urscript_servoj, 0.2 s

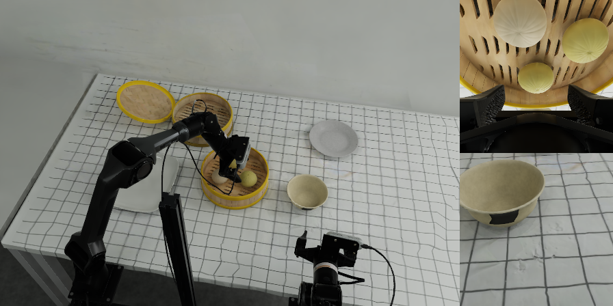R joints 1 1 2 -6 27 9, 168 -306 120, 90 -3 -43, -3 -100 0, 100. L joints -33 125 -104 -30 59 78, 383 -44 91, 0 -50 -86, 99 -10 6, 78. Camera -411 -153 1137, 63 11 -77, 18 -98 0
servoj([0.0128, 0.0137, 0.0306, -0.1134, 0.4667, 0.1533]) # right
rq_move(0) # right
servoj([-0.5709, 2.1901, -1.8171, -0.5175, 1.0292, 1.3569]) # left
rq_move(54) # left

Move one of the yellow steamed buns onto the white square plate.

servoj([-0.5832, 2.2131, -1.8161, -0.5221, 1.0023, 1.3575]) # left
rq_move(73) # left
